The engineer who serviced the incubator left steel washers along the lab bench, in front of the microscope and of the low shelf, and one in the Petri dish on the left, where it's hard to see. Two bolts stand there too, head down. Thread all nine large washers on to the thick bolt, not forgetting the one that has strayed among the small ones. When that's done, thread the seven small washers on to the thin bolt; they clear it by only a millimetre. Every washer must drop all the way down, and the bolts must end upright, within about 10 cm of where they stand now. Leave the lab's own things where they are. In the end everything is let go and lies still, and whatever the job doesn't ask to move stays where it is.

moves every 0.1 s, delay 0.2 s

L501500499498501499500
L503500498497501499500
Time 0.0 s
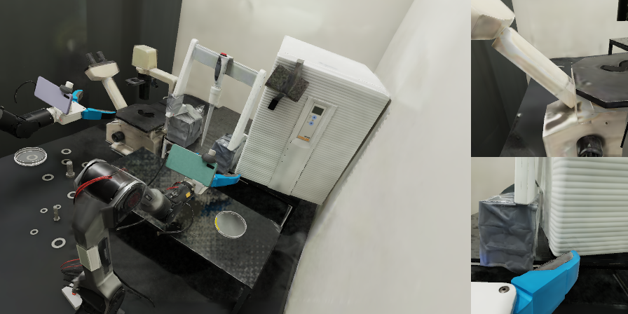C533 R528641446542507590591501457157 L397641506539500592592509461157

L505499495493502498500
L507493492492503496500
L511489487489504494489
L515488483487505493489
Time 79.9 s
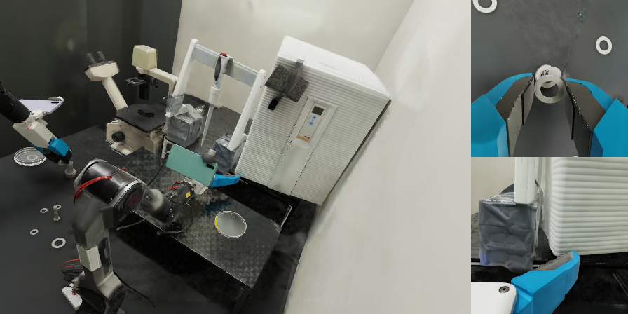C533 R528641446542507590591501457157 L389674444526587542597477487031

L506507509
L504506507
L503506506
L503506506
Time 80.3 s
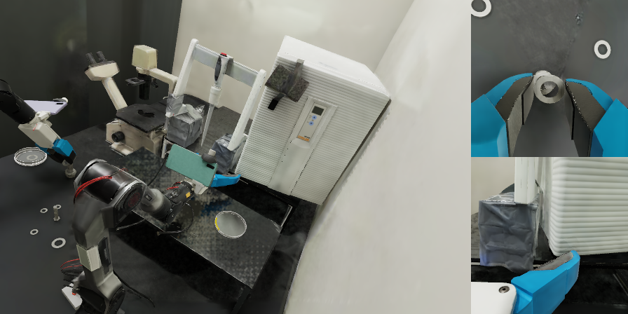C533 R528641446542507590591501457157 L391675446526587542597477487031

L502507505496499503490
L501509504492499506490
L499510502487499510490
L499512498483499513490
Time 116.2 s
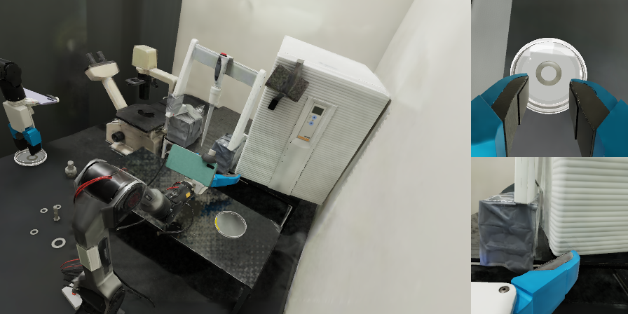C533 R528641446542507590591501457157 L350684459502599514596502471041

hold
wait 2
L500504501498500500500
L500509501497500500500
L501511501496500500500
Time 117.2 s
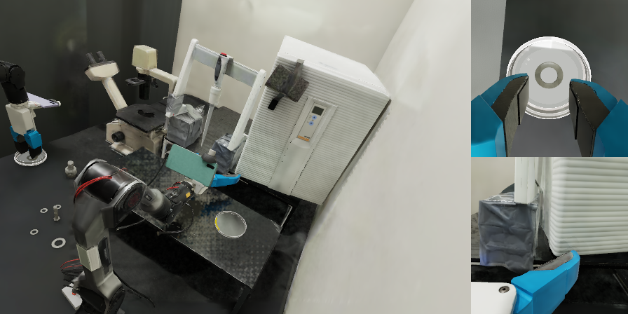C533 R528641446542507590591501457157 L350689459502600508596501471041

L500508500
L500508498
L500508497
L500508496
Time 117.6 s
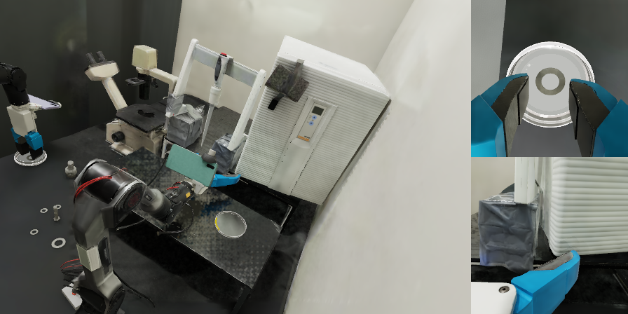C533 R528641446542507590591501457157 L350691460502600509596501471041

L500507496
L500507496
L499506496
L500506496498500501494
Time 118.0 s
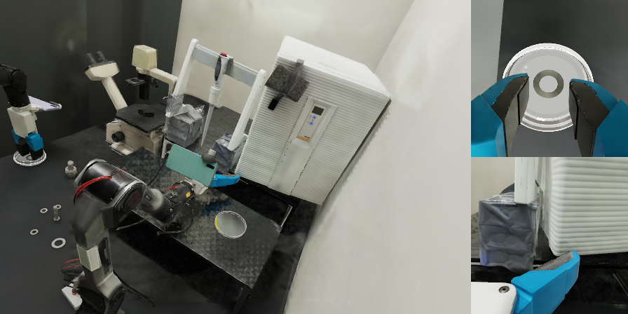C533 R528641446542507590591501457157 L350692460502600509596501471040

L500506496498500501494
L500505496498500501492
L500504496499500500495
L500504496
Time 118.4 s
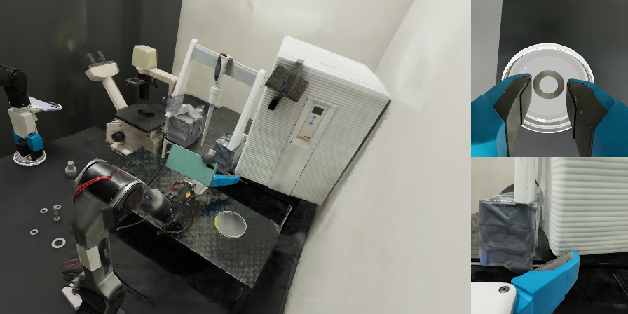C533 R528641446542507590591501457157 L350692460502600509596501471033

L500504496
L500503496
L500503497499500500494
L500503497499500500494
L500503497499500500491
L500503497499500500491
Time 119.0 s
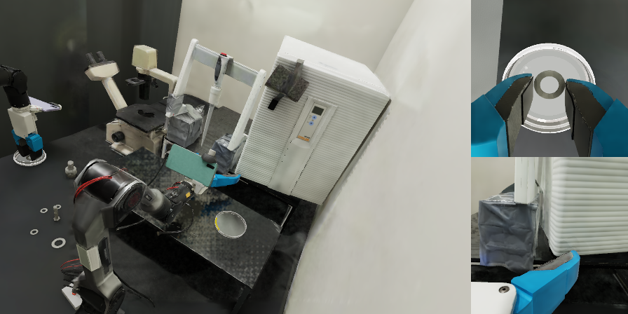C533 R528641446542507590591501457157 L350692460502600509596501471032

L500503497499500500491
L500503497
L500503497
L500500497
L500498497
L500494497
L500490497
L500485497500500500490
L500480498502500500490
L501476501505500499490
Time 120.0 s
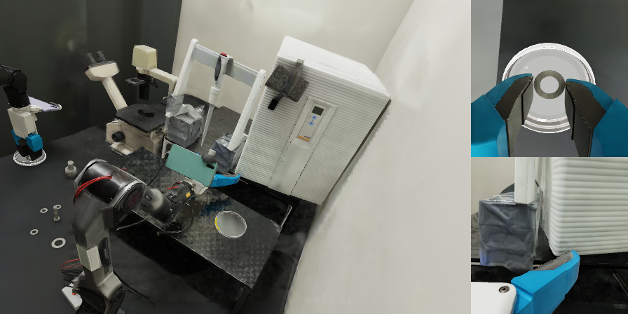C533 R528641446542507590591501457157 L350692459502600508596501471031

L501471503507500499490
L504470503508499498490
L506471499508499498490
L515471493508497496490
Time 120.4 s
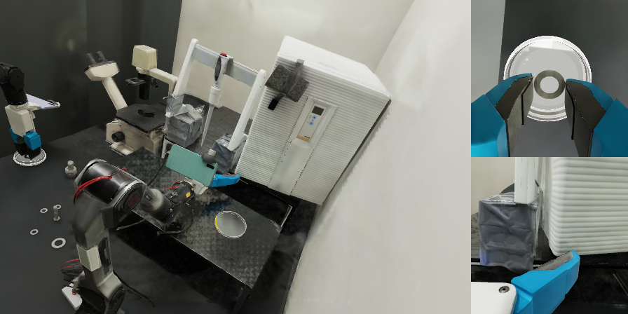C533 R528641446542507590591501457157 L350689458502599510596501471031

L523471487508496494490
L531474481508494492490
L535476479509493490490
L531480483508493490490
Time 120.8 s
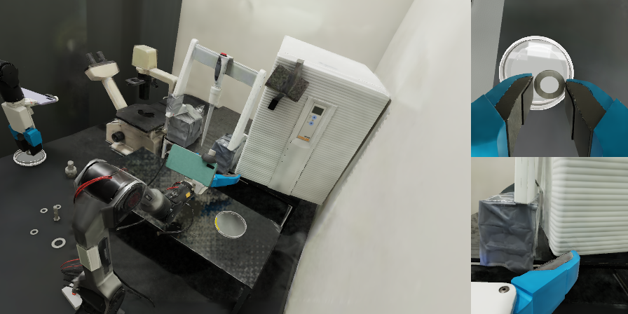C533 R528641446542507590591501457157 L354682456505598518596500473031

L532481486510493489490
L535481486512492488490
L531482489511493489490
L529483490510493490490
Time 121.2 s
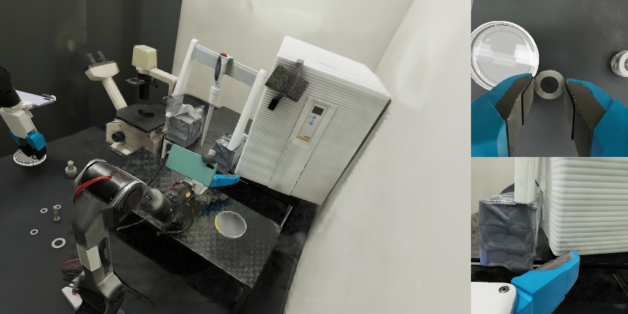C533 R528641446542507590591501457157 L364679447513596525598492480031

L525484493510494491490
L524484494509494491490
L518485498508496493490
L515485499507496494490
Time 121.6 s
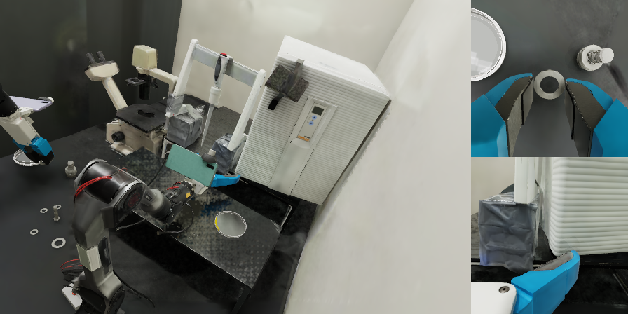C533 R528641446542507590591501457157 L374677441520592533598484485031

L513486500507497495490
L513486501506497495490
L511486502506498496490
L510486503505498496490
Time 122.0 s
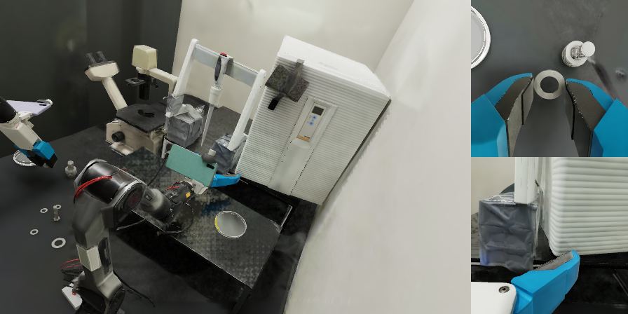C533 R528641446542507590591501457157 L379677438523590537597481487031

L508486504505498496490
L508487504504499496490
L509487503504499497490
L509487503504499497490
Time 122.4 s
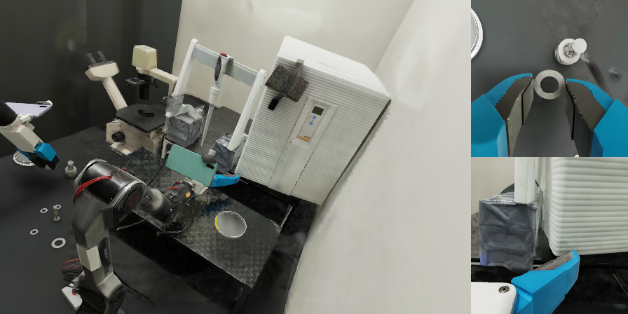C533 R528641446542507590591501457157 L381677437523589539597480488031

L507487504504499497490
L504488505504499497490
L502489506503499498490
L502488506503500498490
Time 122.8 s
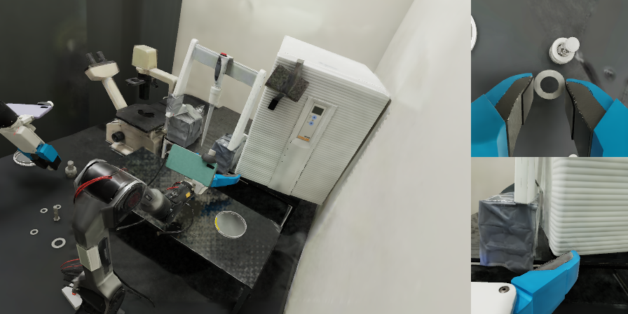C533 R528641446542507590591501457157 L383676436524589540597479488031

L503487506503500497490
L503487506504500497490
L503488506503500497490
L503490505503499498490
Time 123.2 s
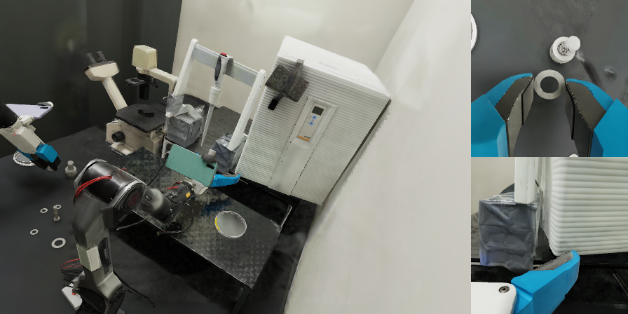C533 R528641446542507590591501457157 L383676436524588540597479488031

L502493504
L501496503
L501498501
hold
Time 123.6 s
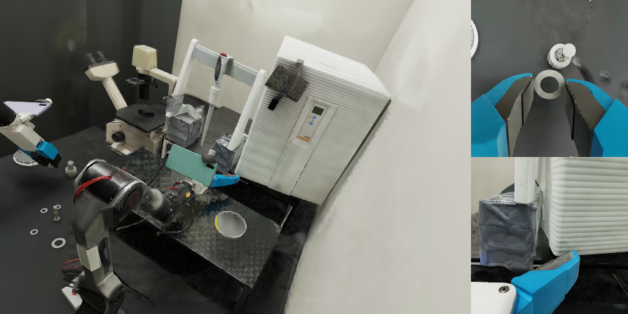C533 R528641446542507590591501457157 L383674437525587543597478488031

hold
hold
hold
hold
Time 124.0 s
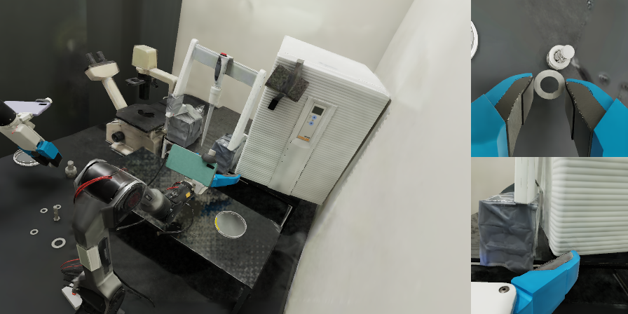C533 R528641446542507590591501457157 L383674437525587543597477488031

L506501507
L512502514
L516504519
L516506519
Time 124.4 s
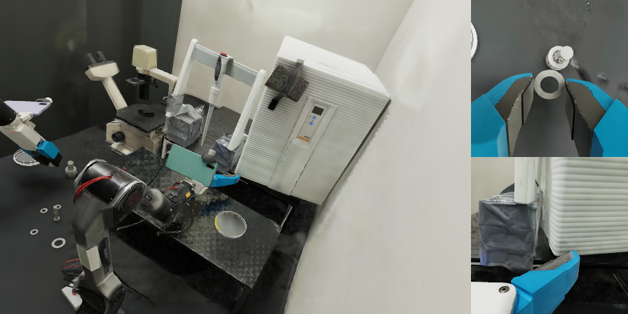C533 R528641446542508590591501457157 L384673438526586543597477488031

L510506514
L508507512
L507508511
L506508508
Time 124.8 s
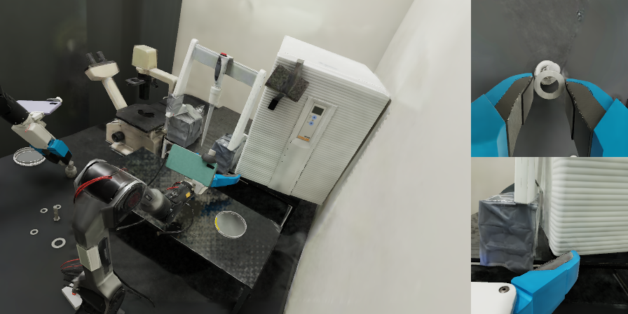C533 R528641446542508590591501457157 L389674444526586544596477488031

L505508507
L504508507
L502507506
L502507505
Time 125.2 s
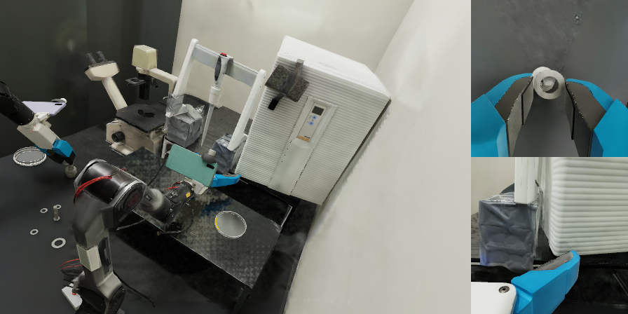C533 R528641446542508590591501457157 L391675446526586543597477488031

L501507504
L500508503495500504490
L499509502492500506490
L499510500486500510490
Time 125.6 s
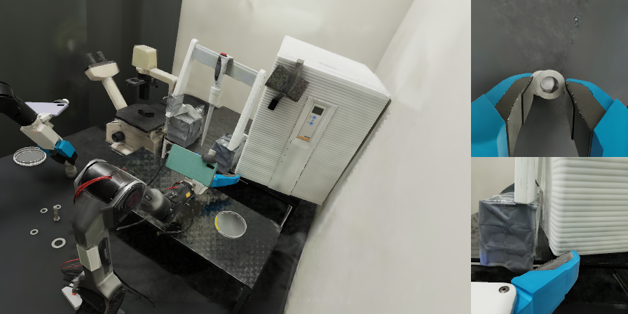C533 R528641446542508590591501457157 L392676447526587543597477488031

L498511497482500513490
L497511495486500510490
L495509493491500506490
L495508493495500503490
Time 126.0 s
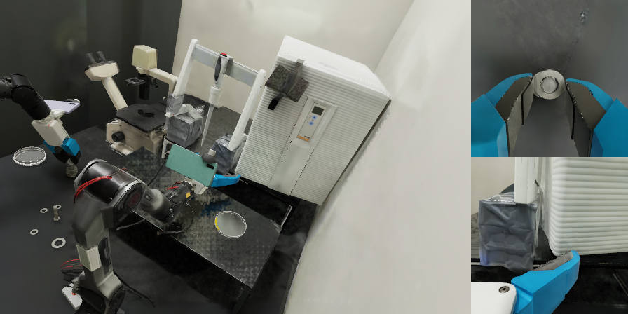C533 R528641446542508590591501457157 L393677449517593531599486491031

L496507495496500502490
L497506496497500502490
L498506496497500502490
L497505497
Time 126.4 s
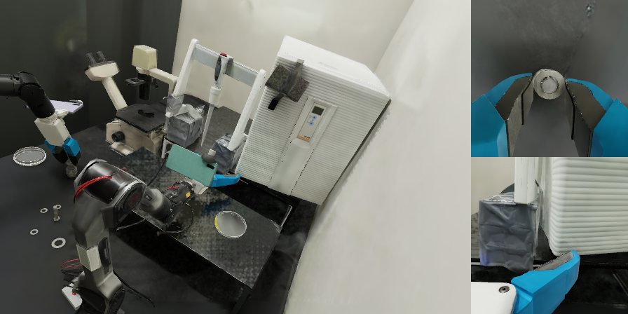C533 R528641446542508590591501457157 L392678449515594529599487491031

L498503498
L498502498
L499501498
L499501499
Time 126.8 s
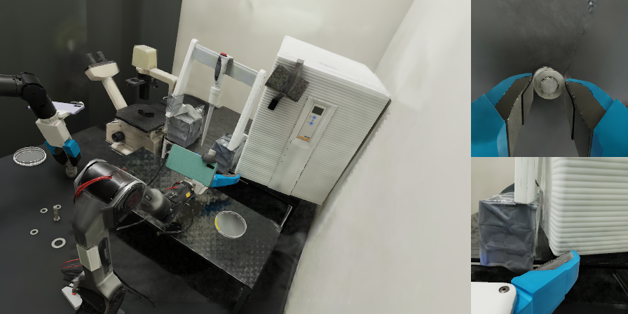C533 R528641446542508590591501457157 L392679448514595528599488491031

hold
hold
hold
hold
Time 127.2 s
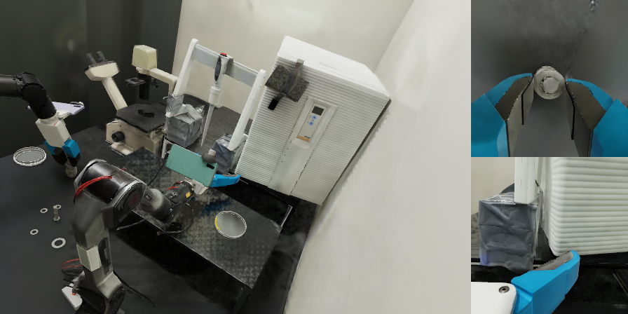C533 R528641446542508590591501457157 L392679448514595527599488491031

L500501500497499502490
L499502500495499504490
L499504500495500504490
L500505499497500502490
L500505499
L500503499
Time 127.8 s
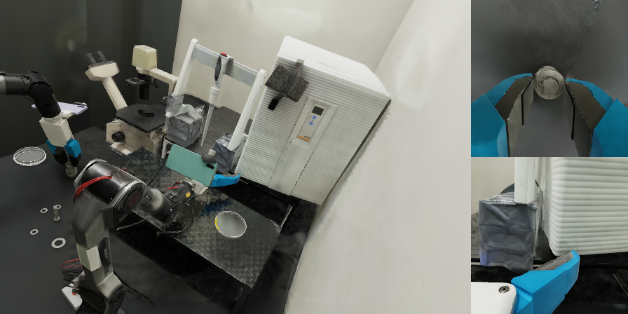C533 R528641446542508590591501457157 L392680448510597523599492492031

L500502499500500500514
L500502499
L500502499500500500510
hold
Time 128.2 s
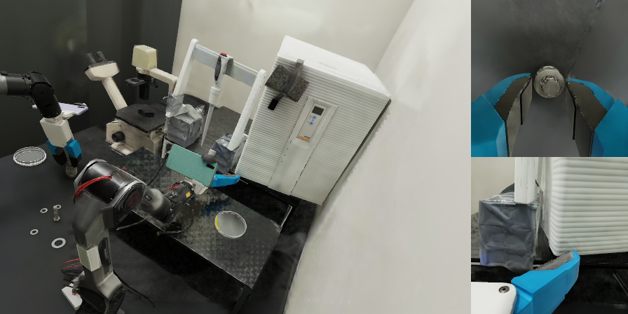C533 R528641446542508590591501457157 L392680448510597523599492493044

L500500497
L500499495
L500495490501501499500
L500492485
L501487477503503497500
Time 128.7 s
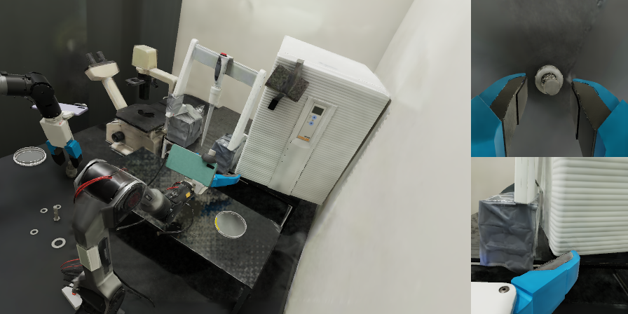C533 R528641446542508590591501457157 L392680447510597522599492492044

L501484472505504496500
L500482465508505493500
L501481462510506491500
L501485473509504491500
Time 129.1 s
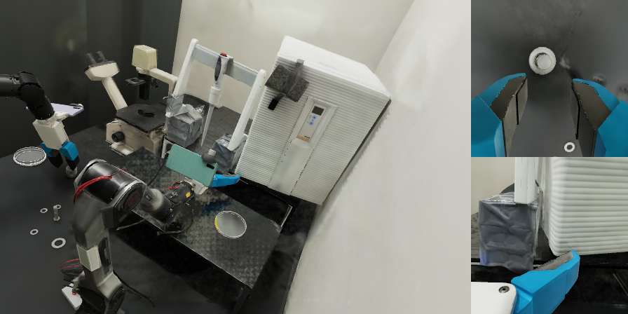C533 R528641446542508590591501457157 L393677440514596525599488488044

L505484474508505490500
L508483471508507490500
L509483467508508489500
L510484464506508489500
